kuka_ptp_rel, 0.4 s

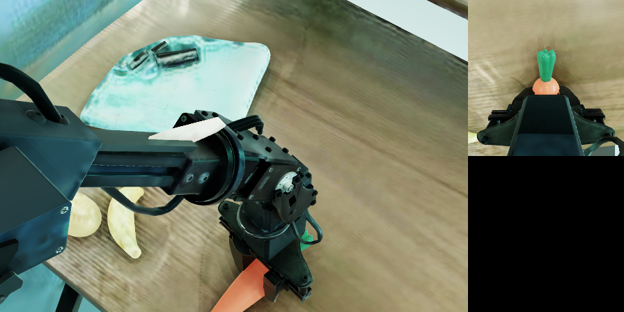R joints -6 17 29 1 43 0, 292 -34 19, 1 0 -100, -13 -99 0, 27. Camera 54 -207 595, 44 38 -81, 65 -76 0

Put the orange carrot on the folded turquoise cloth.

PTP_REL {A1 4.85, A2 -1.23, A3 -6.47, A4 -0.38, A5 8.64, A6 -1.51}
GRIP(0.0)
